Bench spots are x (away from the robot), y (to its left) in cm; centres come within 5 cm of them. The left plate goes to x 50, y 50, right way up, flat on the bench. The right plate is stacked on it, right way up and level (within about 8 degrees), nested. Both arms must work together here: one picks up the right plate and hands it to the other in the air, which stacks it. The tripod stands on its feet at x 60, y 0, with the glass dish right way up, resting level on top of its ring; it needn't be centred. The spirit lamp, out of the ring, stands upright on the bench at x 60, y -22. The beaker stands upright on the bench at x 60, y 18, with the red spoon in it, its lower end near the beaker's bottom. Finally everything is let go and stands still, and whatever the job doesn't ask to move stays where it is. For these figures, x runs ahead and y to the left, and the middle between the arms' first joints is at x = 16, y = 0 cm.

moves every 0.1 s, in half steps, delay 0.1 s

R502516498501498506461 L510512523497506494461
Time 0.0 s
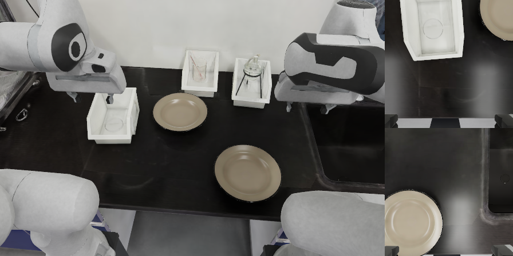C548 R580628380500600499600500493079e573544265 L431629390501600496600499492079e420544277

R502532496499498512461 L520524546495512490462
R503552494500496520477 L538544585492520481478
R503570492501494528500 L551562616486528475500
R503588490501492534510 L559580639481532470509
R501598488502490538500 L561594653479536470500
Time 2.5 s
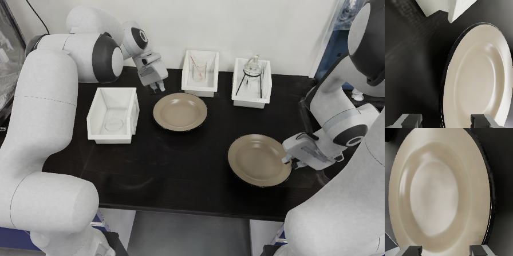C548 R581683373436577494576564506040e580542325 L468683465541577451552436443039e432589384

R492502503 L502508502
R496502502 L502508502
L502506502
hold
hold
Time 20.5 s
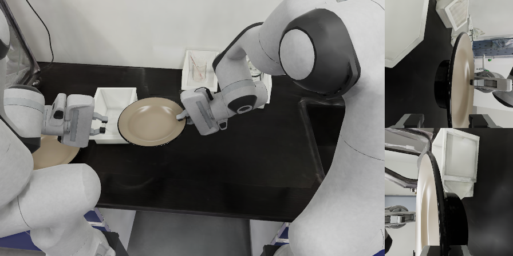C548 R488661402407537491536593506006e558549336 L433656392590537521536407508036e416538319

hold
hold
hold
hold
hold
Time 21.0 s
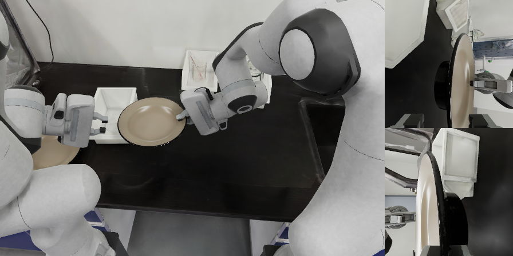C548 R488661402407537491536593506006e558549336 L433656392590537522537407508036e417538318

hold
L512504503
L522508504
L537512509
L549518509
L553522511
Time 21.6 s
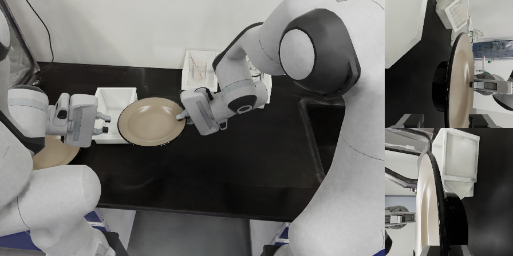C548 R488661402407536491536593506006e558549336 L436656393590537522536407509036e417538318

L553524509
L543526510
L537526509
L527524508
L521524506
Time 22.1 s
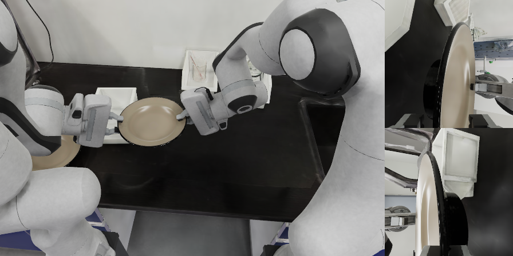C548 R488661402407536491536593506006e558549336 L444658394590537522536407510036e419538320

L513520505
L509518505
L505514506504504502464
L505514506504504502464
L505512506504504502480
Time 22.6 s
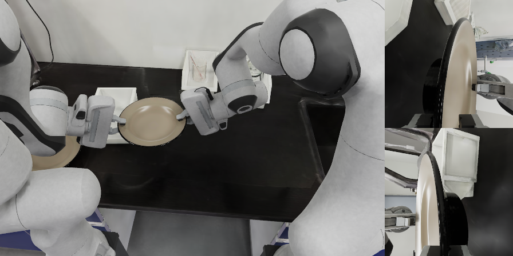C548 R489661402407536491536593506006e558549336 L446659394590538522536407510013e419539321

L505510506504504500494
L505508506504504500494
L504506504502504500494
L502504504
R498498496
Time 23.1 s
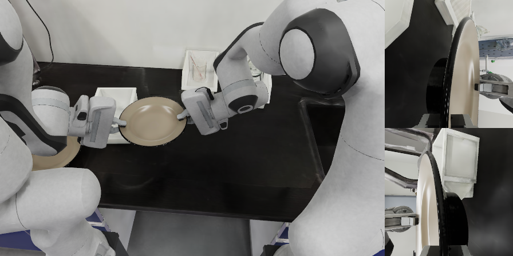C548 R489661402407536491536593506007e558549336 L446660395590538522537408509007e419539323

R496498496
R493498495
R493496495
R493498495
R493498495
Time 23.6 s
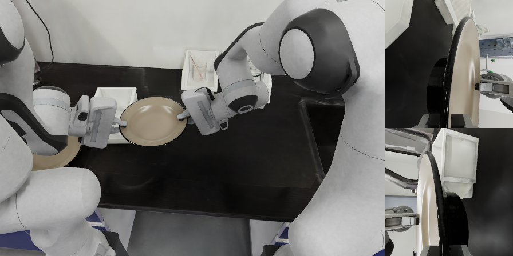C548 R489661402407536491536593506007e558549336 L446661395590538521537408508007e419539324

R493498495
R496498496
R496498496
R496498496
R496498496
R496498496
R498498498
R498498498
R498498498
R498498498
R498498498
R498498498
R498498498
R498498498
R498498498500500500528
R498498498500500500528
R498498498500502500524
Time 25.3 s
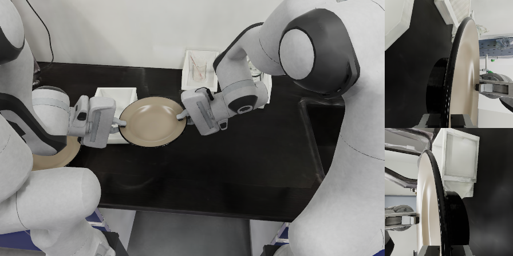C548 R488661401407536490536593506020e558549336 L446661395590538521537407508007e419539324

R511502507
R521506514
R521508514
R519506512
R513506507
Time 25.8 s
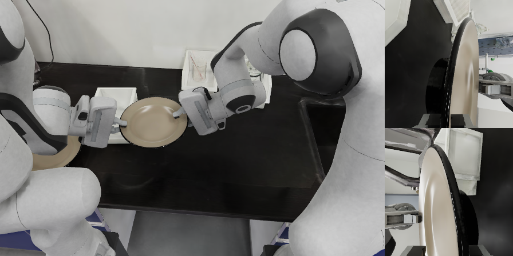C548 R487660401407536490536593506034e558548335 L447661395590538521537407508007e419539324

R506506501
R520498500 L480500496
R538490502 L463498491
R566478522499502492512 L435496488
R590468536499504486512 L412492486498496500494
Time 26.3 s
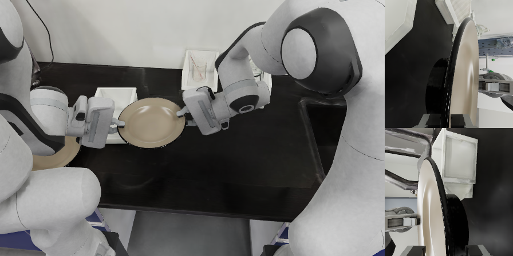C548 R491660403407537492536593505035e559548335 L444661394590539521538408508007e418539324

R602460561494508474509 L388486486
R606458580491514465500 L374482488498492500494
R600462599490518457500 L368478488498492500494
R593464614489520451500 L366478489498492502494
R590468622487522449500 L366478489498494502494
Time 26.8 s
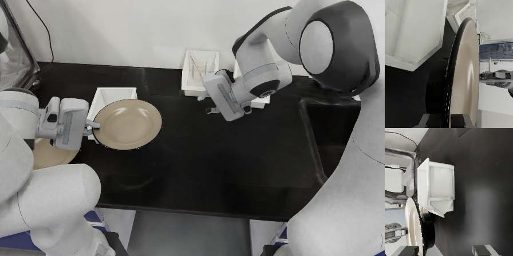C548 R511654416415552499552585497045e564545331 L423660391588541523540409510007e414539322

R590474628487522447500 L367478491498494502494
R591478632485522447500 L365480491496494500494
R593482636485524445500 L365482491496496500494
R594490640485524445500 L365486491496496500494
R592496644485524445500 L363488491496496500494
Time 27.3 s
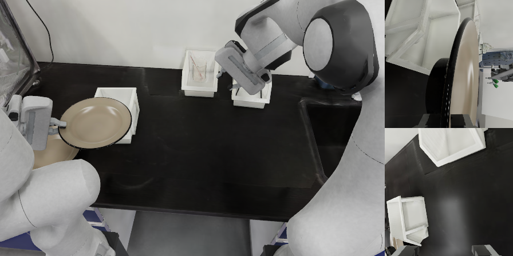C548 R530646437436576507574564481045e566546333 L398656389585544527543410512007e409540322

R592500646485524445500 L365498493496496500494
R590502648485524443500 L367506492496496500494
R590500646483524443500 L371522492496496500494
R590498646481522444500 L373538492496498500494
R590498644481522444500 L381554491498500500494
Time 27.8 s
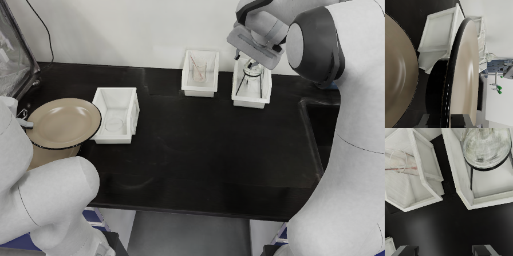C548 R549642460464593509585537463045e564553343 L374655387582548531545412517007e401543328

R592500644480522442500 L387568491498500500494
R580514629483520447500 L405572493
R567528614484518453500 L421572495502502498494
R546544586487512465500 L446562499
R532554561489506473500 L464552503
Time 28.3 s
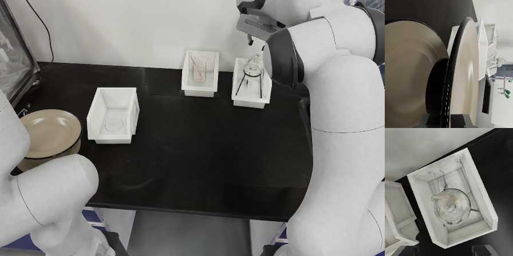C548 R564639481491599505585510448045e561567358 L356666384580551531547414521007e390551339

R518546539492502481500 L481532508506500497494
R510532523493500485500 L491514509508500497494
R505518512493500489500 L495502511508500497494
R505510508493500491500 L497496510508498497494
R506510503495500490500 L497496510508498497494
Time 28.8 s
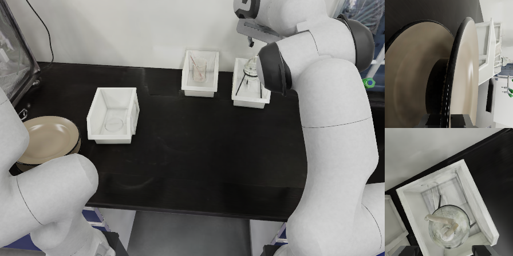C548 R566644487497600504584504446045e561576365 L353672384581552529547415522007e386555344

R508512503495500490500 L499496508508498495494
R506514503495498492500 L499498506508500495494
R502512504495498494500
R500508504
hold
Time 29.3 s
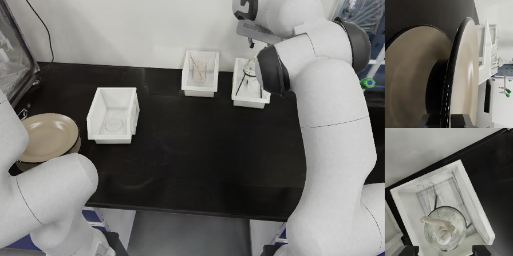C548 R567645487501600501585499447045e561578366 L353671385581549531546413519007e385555344

hold
R500494498
R500494498
R500496496
R500498496
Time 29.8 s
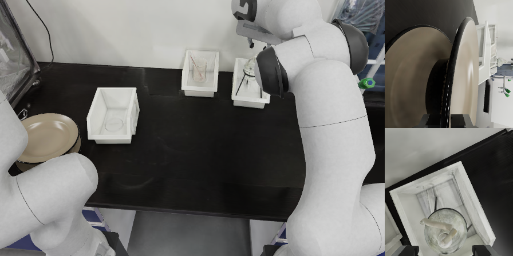C548 R567645487502600501585499447045e561579367 L353672385582549531545413518007e385556344

R500500496
R500500496
R500500496
R500500496
R500500496 L502510500498498500494
R500500496 L502520498
R500500496 L500534498496498498494
R500500496 L500546498
R500500496 L496550498
R500498496 L492552499496498502494
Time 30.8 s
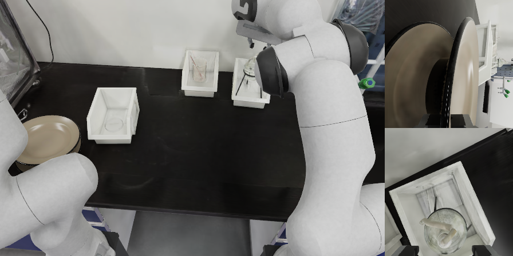C548 R567645487502600501585499447045e561579367 L353675385582548531544412520007e384558346

R498498496 L488548499496498504494
R498496498 L486544499499498506494
R498498498 L486536499499498508494
L486532499499500508494
L488526501499500508494
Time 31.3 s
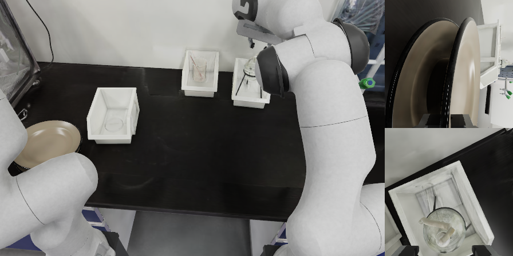C548 R568645487502600500585499447045e561579367 L352681384582548531543412521007e381561349

L490524501499500508494
L492522501499500506514
L492520499499500506513
L492520499499500506512
L492518499499500506500
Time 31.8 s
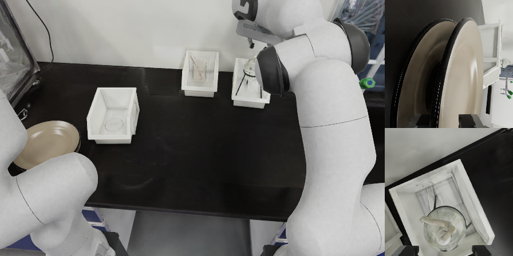C548 R567645487501600500585499447045e561578367 L352682385582549531544413521020e381562349

L494514501
L496508500
L498504500
hold
hold
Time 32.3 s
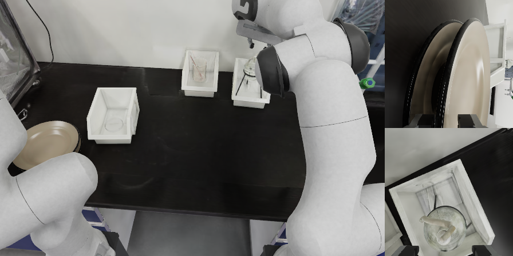C548 R567645487501600500585499447045e561578367 L351684385581551531546414521018e380563350

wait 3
L487494493
L473486489
L454474482
L441464475498500500500
L459450488494498499540
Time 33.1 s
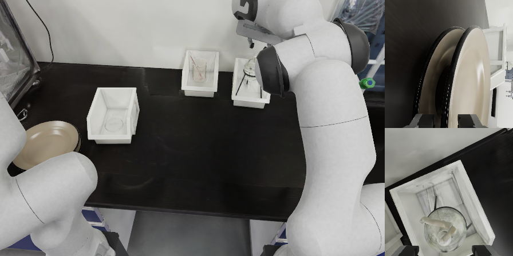C548 R567645487502600501585499447045e561578367 L347683384579552533547414521018e379562349

L478442504490494499540
L526430538486490499538
L565416566482486502517
L597406589480480504507
L618402599478476506500
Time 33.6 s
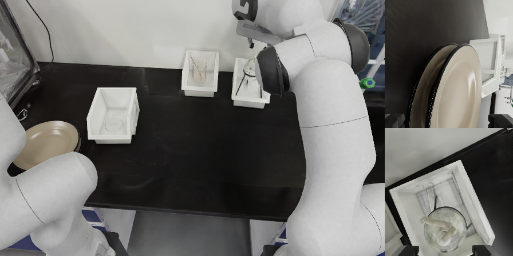C548 R567645487502600501585499447045e561578367 L344674389577554534547416527068e382559346

L632404598478474506500
L635406590480472506500
L638422583480470506500
L640438577480470506500
L647460570480470506500
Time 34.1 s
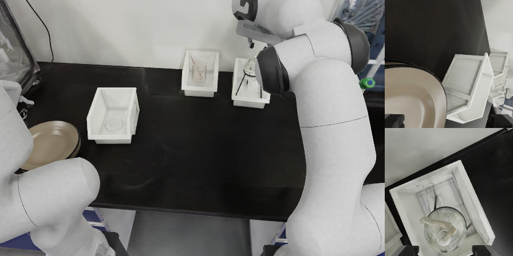C548 R567645487502600501585499447045e561578367 L364660411569562538546422543068e399547339

L653478566480470506500
L655490564480470506500
L655498564478470506500
L653498564478472506500
L649498566480472506500
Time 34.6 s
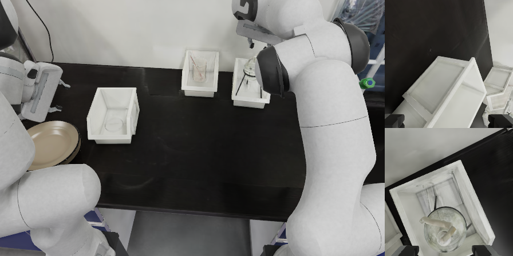C548 R567645487502600501585499447045e561578367 L390658428559570541541430559068e411543335

L647498566480472506500
L643500569480472506500
L641502571480472506500
L638504579480472506500
L637508588480470506500
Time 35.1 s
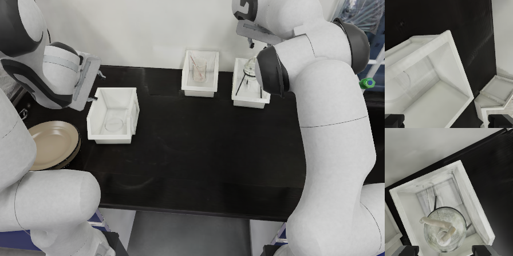C548 R567645487502600501585499447045e561578367 L418658441549577541534440572068e420543338

L635514594480470506500
L636516596480472506500
L636518598480472506500
L634518600481472508500
L634518602481472508500
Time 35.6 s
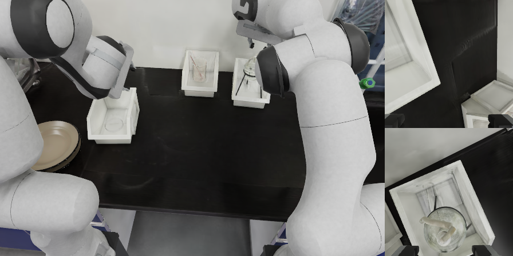C548 R567645487502600501585499447045e561578367 L444659456540583539524450583068e428548347

L636516602483472510500
L634516604483472510500
L634516604483470510500
L635516606483470510500
L637516606483472510500
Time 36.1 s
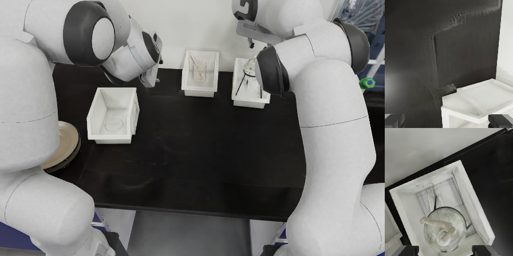C548 R567645487502600501585499447045e561578367 L471661472530589534512461591068e441557358

L637514608483472512500
L637514608483472512500
L637514610483474514500
L622522601485476513500
L608530596489480513500
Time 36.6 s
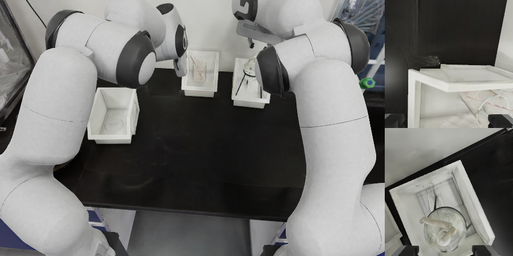C548 R567645487502600501585499447045e561578367 L496663487522594527498473596068e456574367

L576538577495484511500
L552540561497490510500
L530528541501492508500
L515510529501496508500
L506494520501496506500
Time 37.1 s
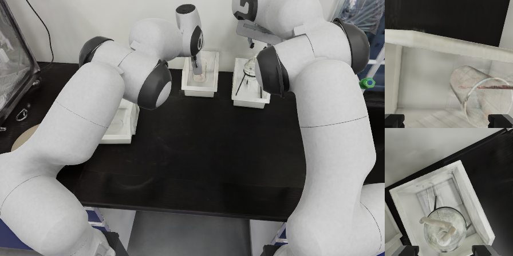C548 R567645487502600501585499447045e561578367 L508671497518595524492477597068e463593375

L501484514501496506500
L501482510501496506500
L501484508501496506500
L502490504501498506500
L502496502
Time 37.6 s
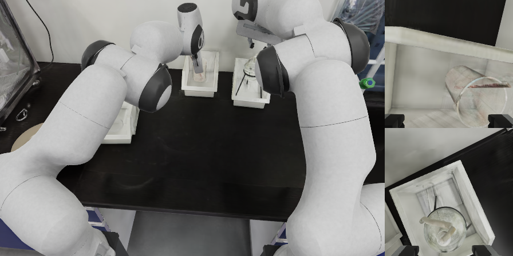C548 R567645487502600501585499447045e561578367 L508670499517596524491477597068e462596376

hold
L502504498
hold
hold
hold
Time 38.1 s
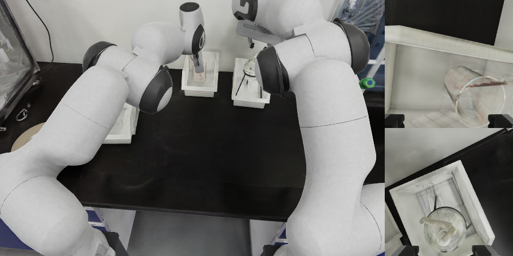C548 R567645487502600501585499447045e561578367 L509670499515596524491477597068e463597376

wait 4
R498508500 L502506502
R498516500 L504516504
R498526500 L507530507
R496534500 L511544511
R496538500 L513550515
R494540501502502502500 L512552519
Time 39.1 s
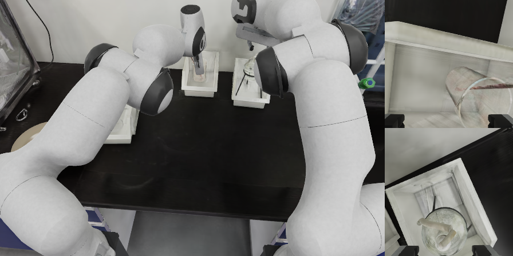C548 R567649487502600500585498447045e560579367 L509673499514596524492477597068e463599377

R494538501 L510548521
R494536501 L508542523
R494528501 L506536524
R492524501 L506532522
R492518501 L506528518
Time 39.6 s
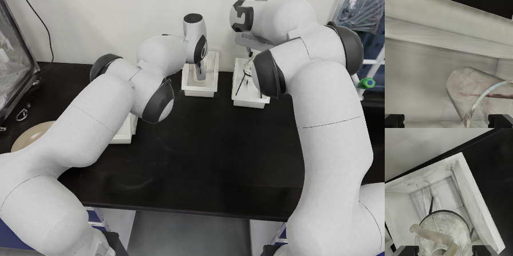C548 R568656487504600501585497447045e560581368 L511681501513596524492477597068e463608379

R492514501 L503524516
R492508501 L503516512
R490504503 L501508510
R490502503 L500504504498500496495
R490502503 L500500498493500495495
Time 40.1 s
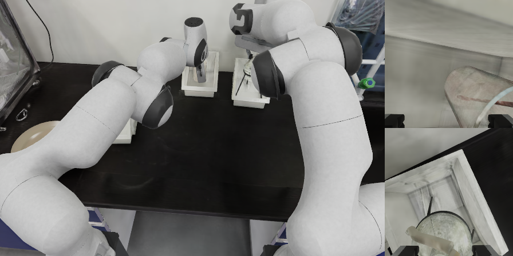C548 R568658487504600501585497447045e559581368 L511685502513596525492476597068e463613380

R492500503 L501500490491500495491
R496500502 L501500486489500495491
L500498484487500495491
L500496482487500493491
R502498500500500502495 L499492488489500493491
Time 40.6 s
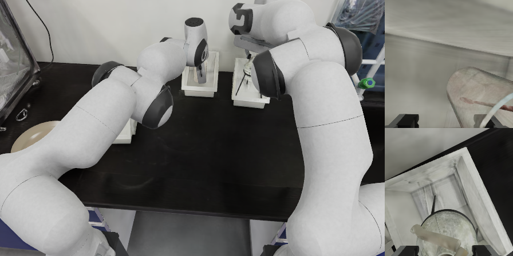C548 R567658487502600501584499446045e559581368 L512686500513597521492480598046e462613380

R500498500500500500495 L499490492491498495491
R498498500500500500491 L497490494493500495491
R498498500500500500491 L500490496495500494491
R498496500500500500491 L500492496495500494491
R500496500500500500491 L500492496495500494494
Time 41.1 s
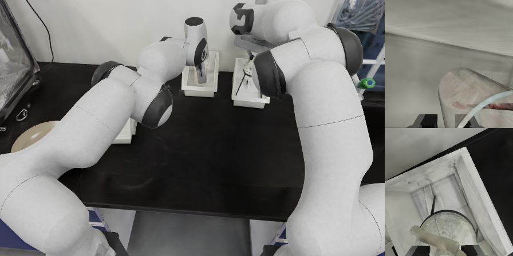C548 R567658487501600501584500446025e560582368 L512686499513597519492482598018e462613380

R500496500500500500491 L498492496495500494491
R500496500500500500491 L498494498498500496495
R500496500500500500492 L498496498498500498495
R500496500500500500495 L500500496500502500495
R500498500500500500495
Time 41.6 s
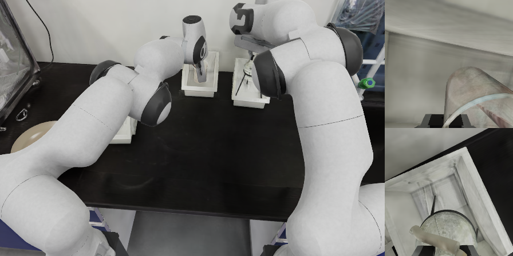C548 R567658487501600501584500446017e560582368 L512685499516597517490484598004e461612381

R500498500500500500495
R500498500500500500506
R500490500 L500488500502500502506
R500484500 L500478500
R502472500 L502456500
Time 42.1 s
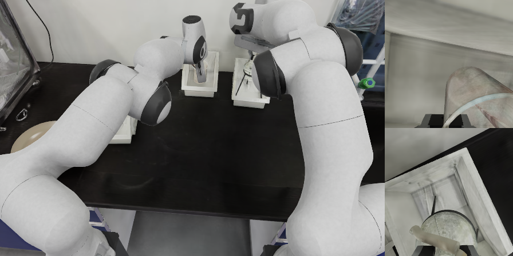C548 R567658487501600502584500446017e560581368 L512685499516597517491485598004e461611380

R502462498 L502436498
R504448496 L501412494
R503436494 L501392490
R505428491 L499380486
R505422489494500497500 L496374482
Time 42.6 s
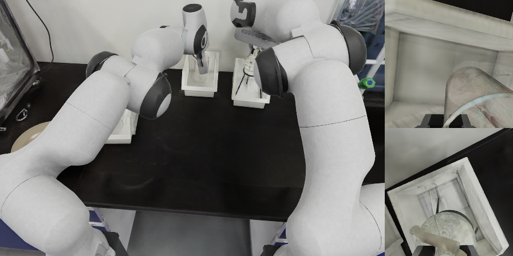C548 R566650488500600504584502446017e561580367 L513671499518597518491483598004e461604379

R507430489494500497500 L492390483
R507436489493502495500 L493406485
R509460489493502495500 L491446489498496504500
R509480491495502492500 L491476493498496504500
R509496491495502492500 L492500497498496504500
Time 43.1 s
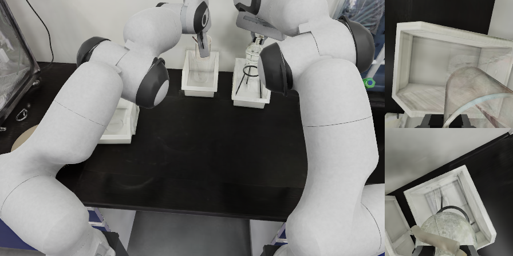C548 R566638488498600503585503447017e562577366 L514651497518597518493483598004e461593376

R509504491493502493500 L494508499499496506500
R507504491493502493500 L496508500499496506500
R507504491493502493500 L498504500500496504500
R506502495495502494500
L500502504
